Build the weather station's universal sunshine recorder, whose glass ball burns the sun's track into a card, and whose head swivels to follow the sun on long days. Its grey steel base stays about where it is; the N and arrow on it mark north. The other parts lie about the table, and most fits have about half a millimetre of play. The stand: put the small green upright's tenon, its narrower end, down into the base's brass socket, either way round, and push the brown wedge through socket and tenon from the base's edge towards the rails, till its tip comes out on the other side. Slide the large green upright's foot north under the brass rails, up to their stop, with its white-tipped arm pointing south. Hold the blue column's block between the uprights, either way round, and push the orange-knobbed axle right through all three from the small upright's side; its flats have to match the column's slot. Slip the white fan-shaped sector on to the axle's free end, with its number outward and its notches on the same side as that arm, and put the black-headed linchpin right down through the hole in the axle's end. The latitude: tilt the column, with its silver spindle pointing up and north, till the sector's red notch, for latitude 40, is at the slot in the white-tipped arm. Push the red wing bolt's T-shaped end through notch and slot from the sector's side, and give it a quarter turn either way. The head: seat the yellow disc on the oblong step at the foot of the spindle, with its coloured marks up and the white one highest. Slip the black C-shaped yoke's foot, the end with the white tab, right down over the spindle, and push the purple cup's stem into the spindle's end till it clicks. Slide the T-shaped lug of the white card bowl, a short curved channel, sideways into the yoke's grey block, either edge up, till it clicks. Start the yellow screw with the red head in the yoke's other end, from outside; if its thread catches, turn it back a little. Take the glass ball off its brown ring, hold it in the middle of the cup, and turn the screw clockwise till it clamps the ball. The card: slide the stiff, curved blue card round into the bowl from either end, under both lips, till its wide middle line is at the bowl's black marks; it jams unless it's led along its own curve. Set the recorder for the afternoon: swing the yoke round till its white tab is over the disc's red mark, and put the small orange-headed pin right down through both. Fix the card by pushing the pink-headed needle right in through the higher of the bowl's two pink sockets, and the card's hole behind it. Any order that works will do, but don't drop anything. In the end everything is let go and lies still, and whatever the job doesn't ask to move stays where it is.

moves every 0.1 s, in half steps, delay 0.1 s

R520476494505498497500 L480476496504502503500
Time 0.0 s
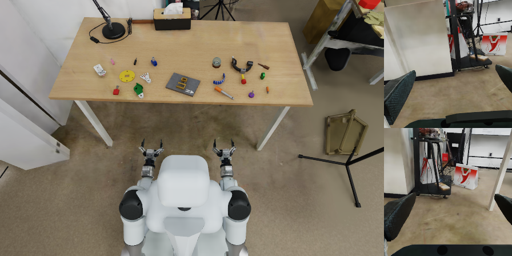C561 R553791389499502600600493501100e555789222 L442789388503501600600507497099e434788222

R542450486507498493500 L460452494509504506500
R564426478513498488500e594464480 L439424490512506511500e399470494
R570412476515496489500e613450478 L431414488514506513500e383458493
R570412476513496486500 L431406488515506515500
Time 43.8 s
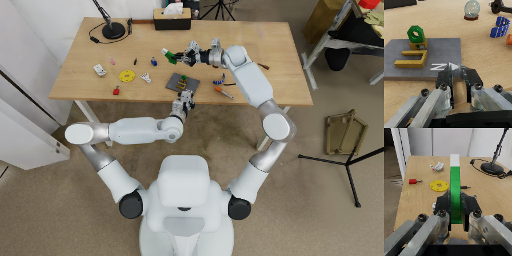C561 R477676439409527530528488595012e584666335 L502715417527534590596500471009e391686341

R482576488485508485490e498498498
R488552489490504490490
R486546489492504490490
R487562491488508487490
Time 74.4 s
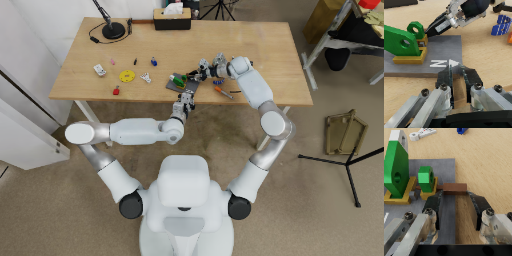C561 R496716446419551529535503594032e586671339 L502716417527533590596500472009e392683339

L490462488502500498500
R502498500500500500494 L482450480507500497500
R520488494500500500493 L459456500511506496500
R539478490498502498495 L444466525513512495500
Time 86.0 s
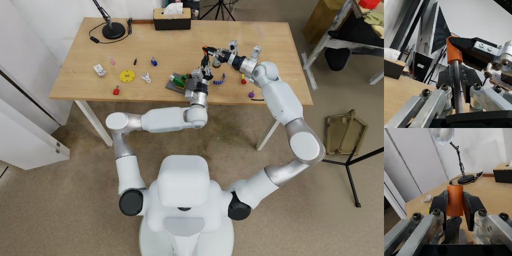C561 R516663442415501552550534580020e605666315 L519669438516466593583454469008e418708363

L500500500500500500493
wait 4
R502500500500500500514
R502500500500500500511
R500500500500500500508
R498504500
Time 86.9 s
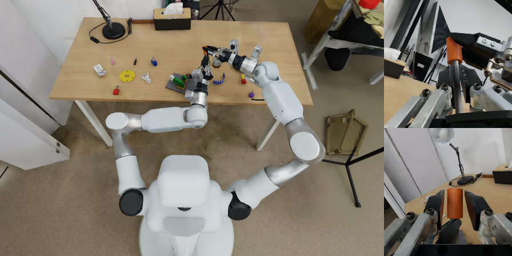C561 R516663442415500553550534580029e605666315 L519670438516467593583454469008e418708363

R498504500
R498504498
R498504500
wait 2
R523500486
R547500471
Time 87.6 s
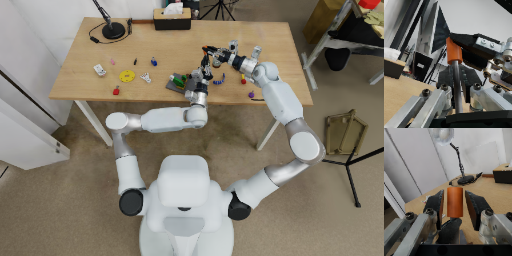C561 R516663441415501552550534580030e605666314 L519669438516466593583454469008e418708363

R553502488506508491500 L488472489510496500493
R541508510510512482500 L478446479520492500493
R522504513507508487500e503502495 L485458483515496499493
R516504520507508487500e500500502 L488460481515496499493e500504500
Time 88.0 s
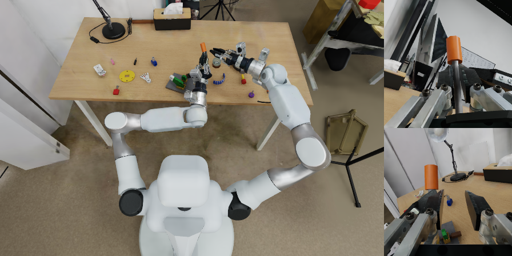C561 R525665440418505557556527579030e608667310 L516663436512459590584456468008e418706363

R515506528510510482500 L480446476522492500493e500504500
R516506532513510478500 L477440475524492501493
R508502520509506487500 L486468487512494500493
R512502523507508487500 L483462482514494501493
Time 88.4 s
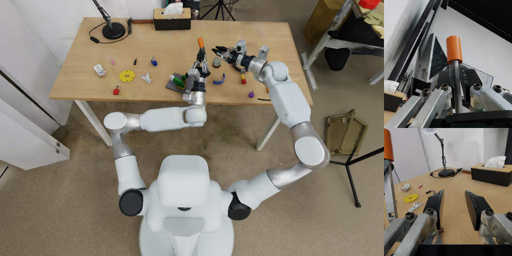C561 R528667445422511562563515577030e606665310 L512653431508446584585460466008e417706362

R516508530510512482500 L483448472522492500493e500508502
R516504532513512478500 L477438471524490501493e500514502
R518504532513512478500 L479448473522490500493
R520500535513514478500 L478444467524490501493
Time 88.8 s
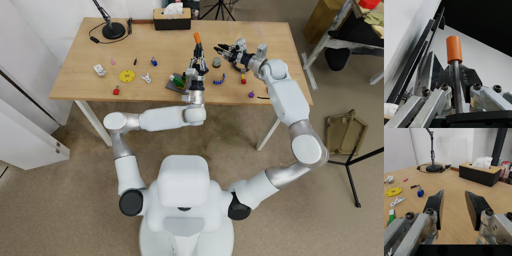C561 R532669451429516568569501572030e604663311 L508641426504434575588466466008e417706362

R518498530512512480500 L478448469524490501493
R519494528512512480500 L479448465524490501493e500514502
R522490531515514478500 L479450463526488501493e501522504
R519488526514512480500 L482460470520490500493
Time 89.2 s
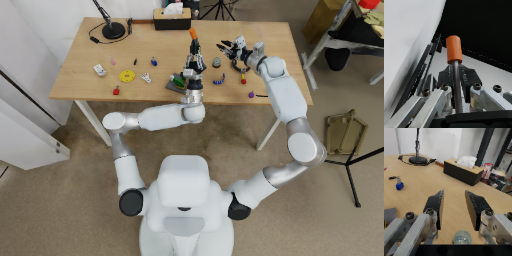C561 R536669457438520576575484565030e600660311 L504630417499421561590473466008e416706362

R519484526514512480500 L484460466522490502493
R523480529517514479500 L483452452528490504493e500512502
R518478522514512482500e490492500 L485462462522490502493e501522504
R520476522516512483500e490494500 L484470466520490500493
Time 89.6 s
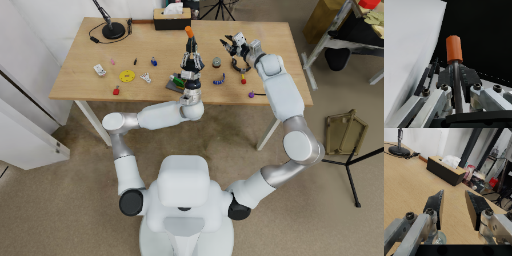C561 R540666463448520583576467555030e596657311 L500620408496411545593480469008e416707362

R523466525518514481500 L487462452526488501493
R518472520516512483500 L488466459522490502493
R521464519516512483500 L489470455522488502493e501518504
R528460524518514481500 L489468445526486503493e503524505
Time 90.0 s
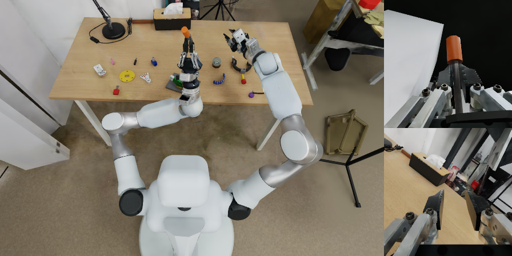C561 R545661467459516590576452544030e593655311 L497613398494404528595486473008e415707362

R521460519518512483500 L490478461520490502493
R523460519518512483500 L490476457522490502493
R528454522520514480500 L491472443528486504493
R519464516515512485500 L495480456522490502493e504512503
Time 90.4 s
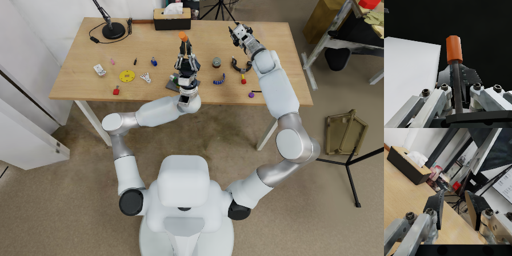C561 R550653472469509595572437530030e589653311 L495608387494401510598492479008e415710362

R520460514518512483500 L497484456522488502493e505518505
R525448519525516479500e484496507 L499486447528484504493
R514462511515510485500e493498507 L499488467518490502493
R509464508515508487500 L499490465520488502493
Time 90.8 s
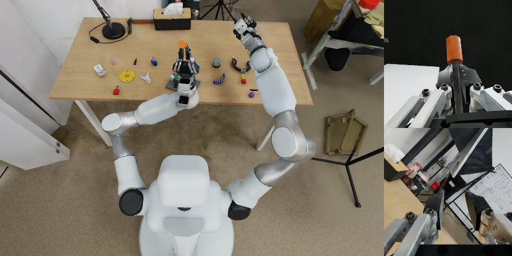C561 R555645475479499598565425513030e585651312 L495604376496400492599498487008e415710362

R516446509524514480500 L505492446529484506493e500502500
R517436508527516477500 L506494438533482507493e498502500
R513438505527516477500 L503500447532480504493
R511434498529516477500 L510506449534480505493
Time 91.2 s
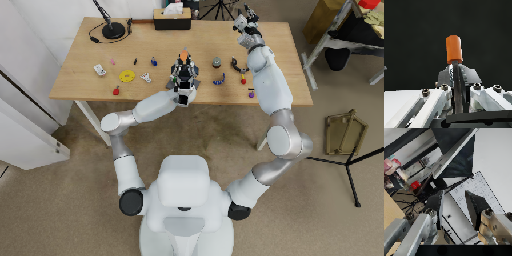C561 R559634477488485598554416494030e581650313 L496603364502405470600503498008e414709362

R507434495529516475500 L513508446533480507493
R504434491529516477500 L521516449531480506493e496498497
R503432486529516477500e490500510 L521520449533480507493e498502500
R498432481529514477500e496502509 L522524460531480506493
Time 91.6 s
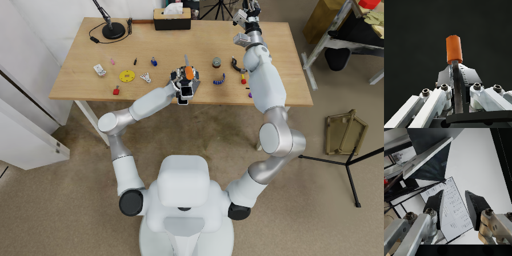C561 R561620475495466594537412470030e575648314 L499607352513416448599506514008e412706361

R497430477528512481500 L521524466529478506493
R495454485517508489500 L512512480518486504493
R491454484519508488500 L514516482518488504493
R495438476526512481500e497504514 L523528476525482507493e498500500
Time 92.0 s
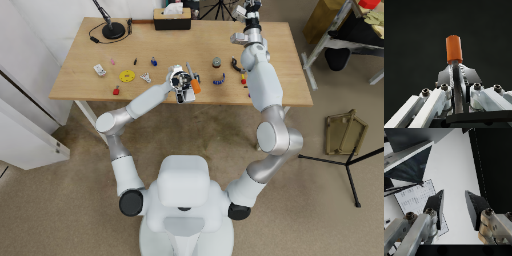C561 R560608471497451587524415453030e573648316 L503611345523427435596506527008e411705360

R493458484517508485500e506506511 L515516487517486506493e500508502
R491458482518506489500 L511516494518486504493
R489444473528510483500 L525534489527480508493
R478442467531512478500 L524536491531478508493
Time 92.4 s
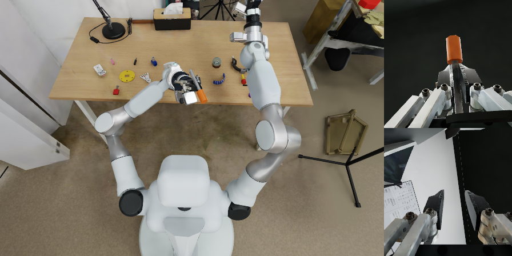C561 R559598467497438578511422438030e572649318 L508617341534440428592505539008e410704359

R478448467529512475500 L526536495531478508493
R473452464529512475500e500512520 L527540506529476508493
R471456463531512478500e505514524 L527542509529476508493
R469462461531510480500 L529544518531476510493e491486492
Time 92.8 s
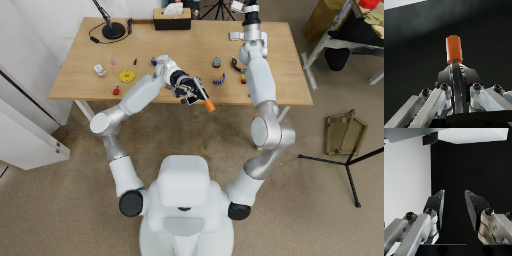C561 R554588460491425565493435424030e570649321 L513625339548458423585501552008e408699357

R463466460529510477500 L530546522531476510493e493486493
R453470458529510475500 L525542528529476508493
R453476458530510473500e500512520 L525546529529474508493
R448484457530510473500e504514519 L521544537529474510493
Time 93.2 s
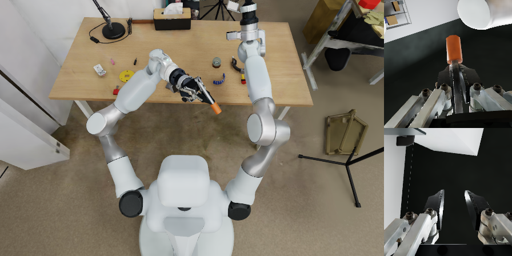C561 R545581451480414546476458412030e567651325 L519637344565482427574493567008e406695355

R455484452529508477500 L520544543526474511493
R448490453529508475500 L515540548527474509493
R444494456528508473500 L512538553529474510493
R442506464526508473500e502514519 L506536560528474512493
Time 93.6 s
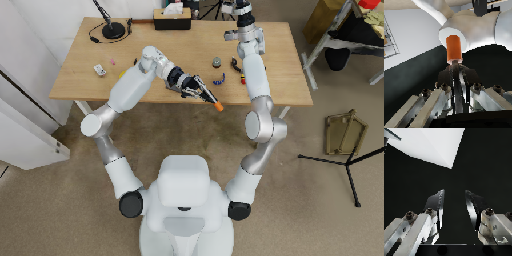C561 R535578441466410529465483408030e566653329 L523647353579502438561483578008e402691351

R442512464528508471500e508516520 L503534564526472511493
R474506478517504487500 L500518539515484505493
R475512485513504486500 L498516538515486505493
R458520477519506477500 L499526557520480510493
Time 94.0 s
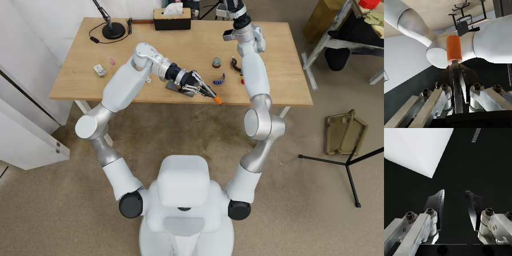C561 R526581436453413518459503409030e567656332 L524653364587516453550474583008e400687348

R464520487514504480500e511514515 L495514546515482507493
R465526491514504480500e517518516 L492512549513482505493
R468528485516504481500 L492522562519480508493
R467526489514504482500 L491516555517482508493
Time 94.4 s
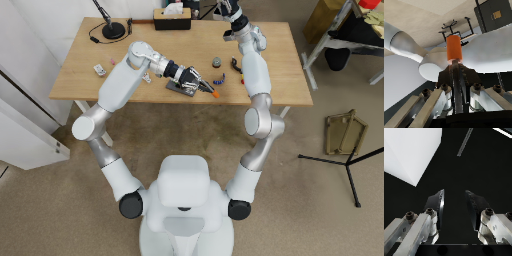C561 R518586433441420510458520412030e567658335 L523658374591527467541467585008e399684345

R463534492514504480500 L486510556515482507493
R455546493515506475500e507516516 L483514566519478508493
R460546498513506478500e514516513 L484512560517480508493e492474478
R472538496512504482500 L481508555515482507493e495472474
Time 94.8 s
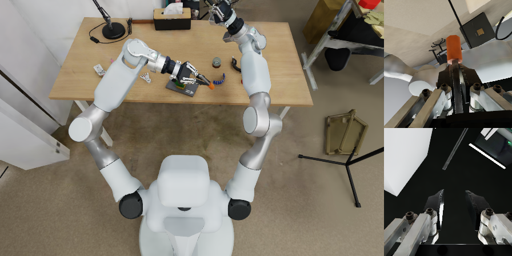C561 R509595431428430505459536416030e567660338 L520662387592535484531459586008e397682342

R464550499513504476500 L479510563516480509493
R463550501513504478500 L475510562515480507493
R465556503511504478500e509516514 L474506560515480507493
R464562505511504474500e514516513 L469506563516480509493
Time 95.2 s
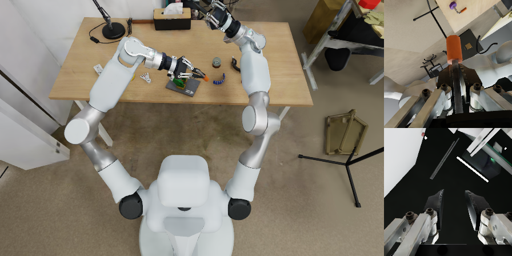C561 R502605431418442502463549421030e567662340 L515664399591542501522451584008e396678339

R479550504510504480500 L470502557516482509493
R476554505508504479500 L468500559515480507493e497478477
R472564509509504475500 L463500562515478507493e495478476
R471568510509504475500e508514512 L461502559516480509493
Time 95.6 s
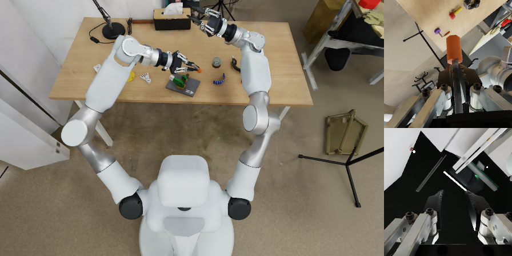C561 R497617433410457502470560426030e568665342 L509666411586547518513443581008e395675335

R476570516507504475500e514516511 L460500557514482509493
R487558514506504481500 L457498559513480509493
R485562513507504477500 L455494560515480507493
R486546507504502482500 L472494537509486504493
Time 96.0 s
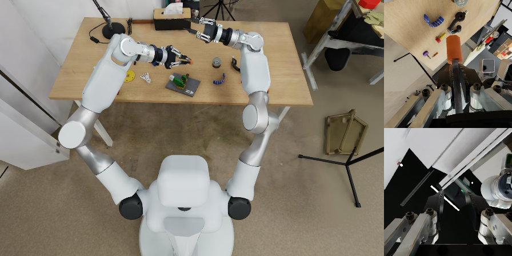C561 R493631436404473503479568430030e569667344 L500666424579550535507436576008e394672332

R487548512501502484500e511512506 L470494537509486506493
R491562516502504480500e514516509 L459494549513484509493
R494562517504504482500 L454492558513482509493
R494542511503502486500 L467494540509486506493e504484489
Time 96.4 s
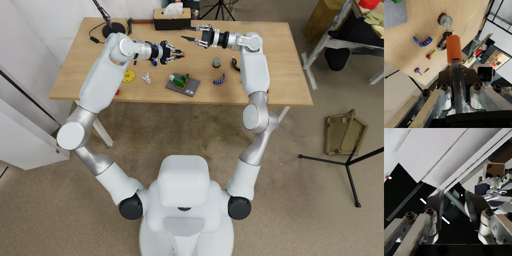C561 R491644439401487505487572432030e569669345 L492666433572551548502430572008e394671331

R493548513501502484500 L475494532507488504493e505484487
R492560517502504482500e506516511 L475494532509490504493
R494562519502504482500e510518510 L475498532507490506493
R496540511500500490500 L478498526505490505493
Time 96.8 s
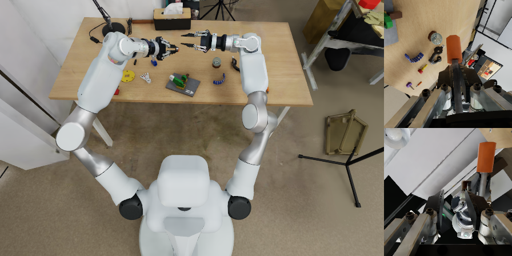C561 R490655442400500508495575434030e569671347 L486665440566550556498426568008e395669329

R497520505499500494500 L489494516505494503493
R495520505500500492500 L497496505
R497524505502502492500
R496526507502502492500e513512505
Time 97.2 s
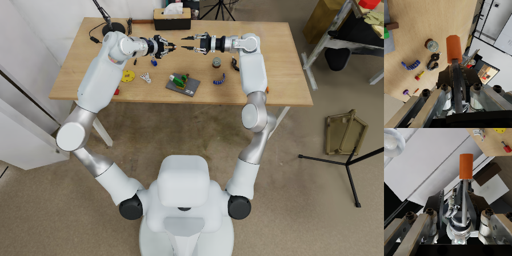C561 R489661444401506509498575434030e569673348 L484665443562550560497425566008e395668329

R497522504499500494500e517516508
R498504502500500500500
R497508504500500498500
R498512502501500496500
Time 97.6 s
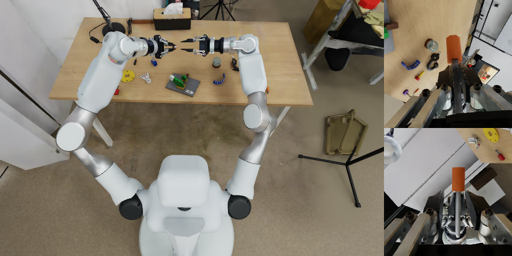C561 R489665445401510510501575434030e571674349 L484665443563550560497425566008e395668328

R497516504501500494500
R495514503e511514506
R496506501e513514505
R500492498
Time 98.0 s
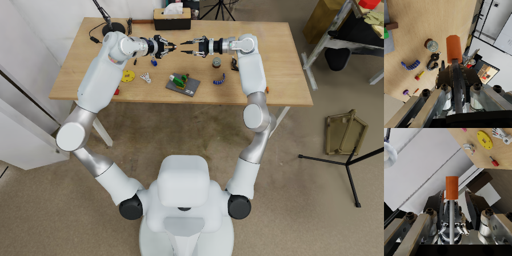C561 R489668446401514510504575434030e571675350 L484665443563550560497425566008e395668328

R500494498
hold
hold
hold
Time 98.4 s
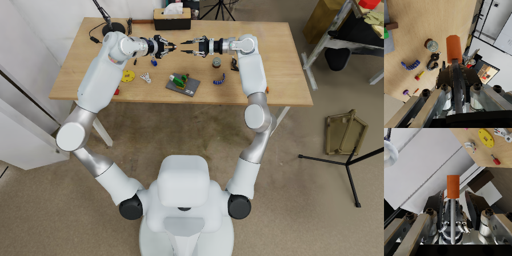C561 R489668446401513510503575434030e572676350 L484665443563550560497425566008e395668328

hold
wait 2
R487500502
R479500504500500502500
R473502503
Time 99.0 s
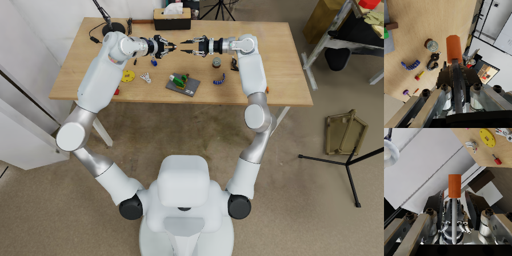C561 R488667446401512510502576434030e572676350 L484664443563550560497424566008e395668328

R477504501
R481504502e507510504
R483504503500500502500e511512504
R490496500
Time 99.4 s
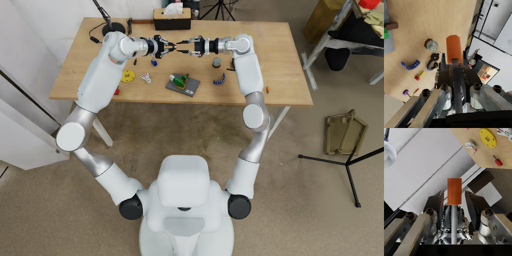C561 R484668447401513510503575434030e571677351 L484664443563550560497424566008e395668328

R490502500
R485504501
R486506499
R490506500498500500479e507510504
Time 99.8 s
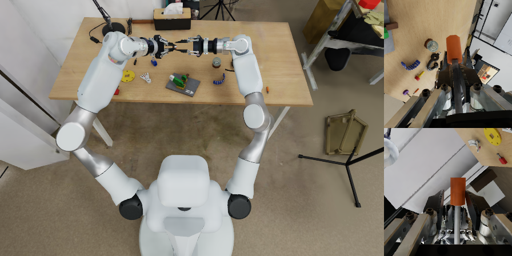C561 R482667447401510511501575434030e571678351 L484664443563550560497424566008e395668328

R496504499500500500479e507510504
R500496498500500502486
R500498500500500500490
R500498500500500500490
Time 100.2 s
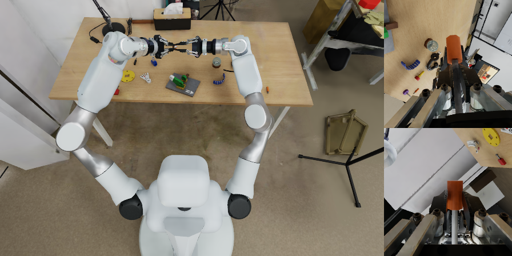C561 R481668447401511511501575434020e572679352 L484664443563550560497424565008e395668328

R500498500500500500490
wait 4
L500502500498500500514
L500502500498500500511
L500502502500500500509
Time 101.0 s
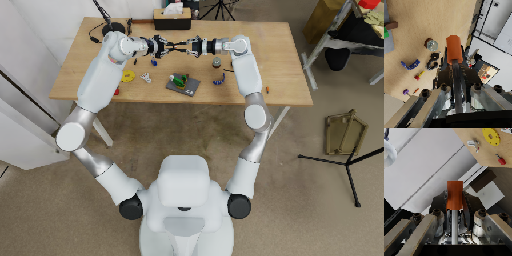C561 R481668447401511511501575434020e572679352 L484664443563550560497425566012e395668328

L502502500
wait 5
L483486484
L466472469
L455466468499494494500
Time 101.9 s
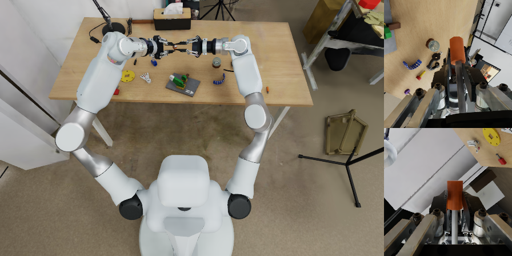C561 R481668447401511511501575434020e572679352 L482664441563550559498425566017e394668327

L458476475498488491500
Re509514506 L468504496495478485500
Re509516506 L479520512494472480500
R502494500 L484538517492470480500
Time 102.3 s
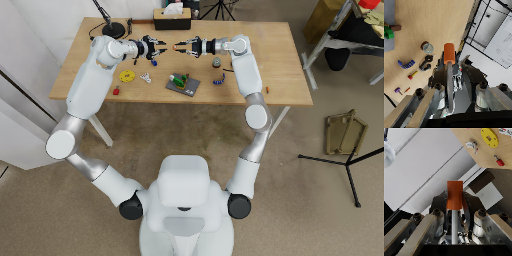C561 R481668447401512510502575434020e572679352 L473661440559546566482428566017e387670322

L486540518492470480500
L484536517492470480500e482508486
L484536519492470480500e489502485
L480534520494470480516
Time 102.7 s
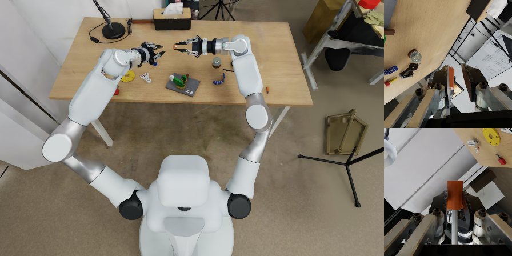C561 R481668447401511510502575434020e573680352 L469669445549542576456437563017e383674321

Re509516506 L480534520494470480516
Re509516506 L481538521492470480511e500498498
R500492500 L483536521492470480500e507488495
L479530522493468482500
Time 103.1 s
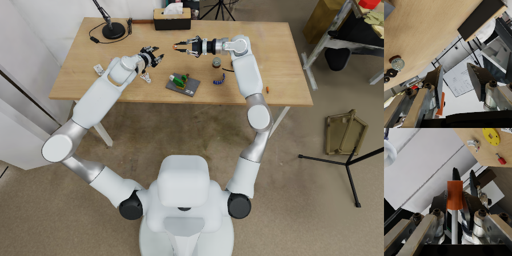C561 R481668447401511510501575434020e574682353 L464677450537540584433449554032e382675321

L481532521492468480500
R498504498 L483538521492470480500e517484506
L483536523492470480500e525470499
L477528524494468480500
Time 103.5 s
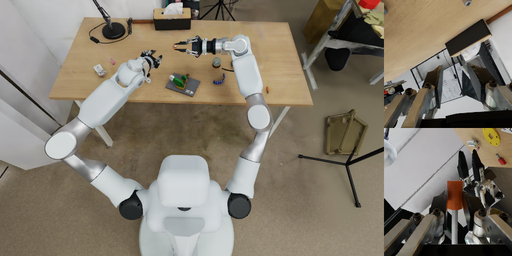C561 R481668447401511510502575434020e574682353 L460685455522541589415464538032e384674323

Re507516506 L477526524494468480500
Re507516507 L478534526494470480500e531476510
R500494500 L480532527494470478500e536472511
L470526527494466480500
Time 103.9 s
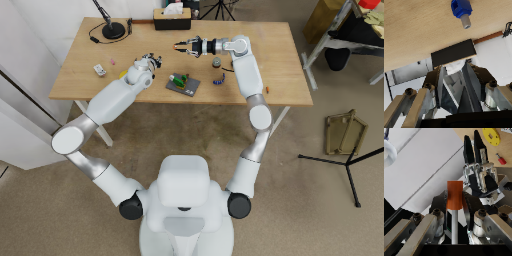C561 R481668447401511510501575434020e575684354 L455692460508543590404479519032e390670325

L472524527494466480500
L476532528492468478500
L478530526494472480500
L484514517497480487500
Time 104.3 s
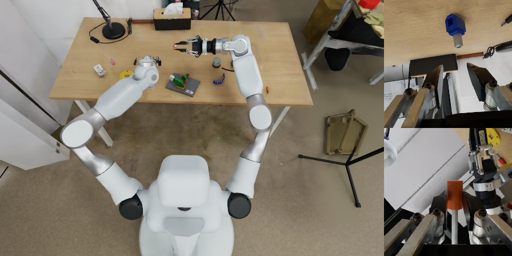C561 R481668447401511511501575434020e575684354 L450699465494548587400494496032e396669330

L494514509499492494500
Re505514505 L499514506501496496500
Re507514506 L500520502
R502494498 L500518500498498498500
